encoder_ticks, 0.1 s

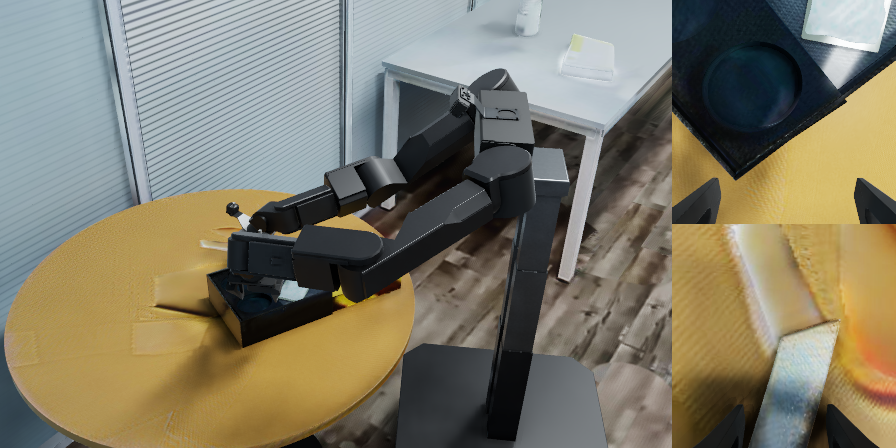R joints -54 -14 39 -29 -36 -54 42, 637 -39 13, 49 -22 -84, -41 -91 0, 44. L joints 77 -43 -81 54 58 -78 -50, 511 299 146, -1 -26 -97, -100 1 1, 74. Camera 161 1562 1229, 11 -82 -56, -99 -14 0
1438,1887,2488,1717,1639,1434,2523,44,2925,1563,1123,2666,2704,1161,1479,74

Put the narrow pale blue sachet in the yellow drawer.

1439,1889,2488,1716,1638,1434,2523,36,2925,1563,1123,2666,2704,1161,1479,76
